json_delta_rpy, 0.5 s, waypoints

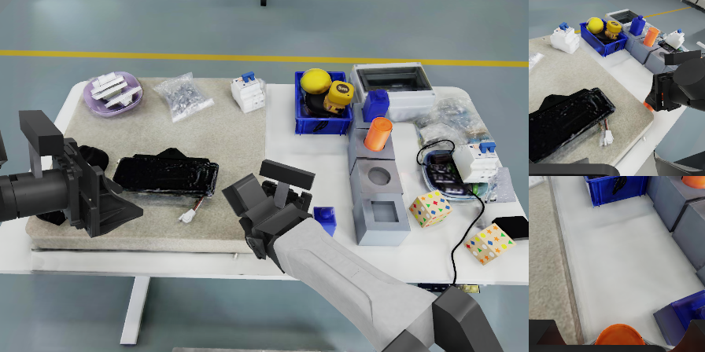R 410 -26 52, 71 -24 -66, -31 -95 0, 42. L 350 234 218, 56 -68 -48, -66 -71 24, 74. Camera 89 -2 687, 57 2 -82, 5 -100 0

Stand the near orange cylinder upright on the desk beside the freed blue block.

{"right": {"position": {"x": -4.0, "y": -5.8, "z": -6.2}, "rotation": {"roll": -1.0, "pitch": 0.0, "yaw": -0.5}, "grip": 0.00}, "left": {"position": {"x": -0.1, "y": 0.0, "z": 0.1}}}
